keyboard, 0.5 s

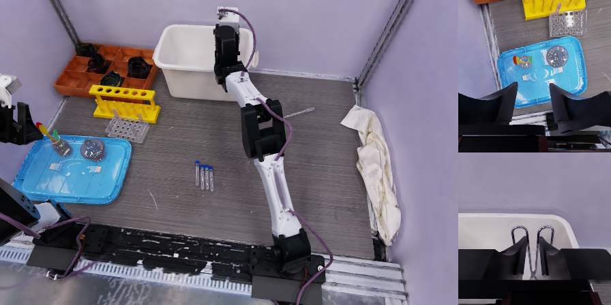R 0 630 870, 8 4 100, 100 0 -8, 23. L -536 616 455, 21 71 67, 96 0 -30, 59. Camera 828, 0 85 53, 100 0 0

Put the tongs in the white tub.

R> x23
